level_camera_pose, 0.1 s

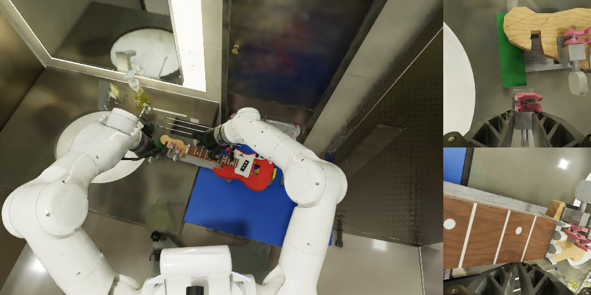R -78 985 495, -60 78 15, -80 -60 -6, 0. L -246 976 454, 12 97 19, 93 -4 -36, 14. Camera 1083, 1 90 44, 100 -1 0
R481746374440578515420440494000 L439744364512597519593496464014

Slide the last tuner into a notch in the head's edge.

L443743366508598519595499467000
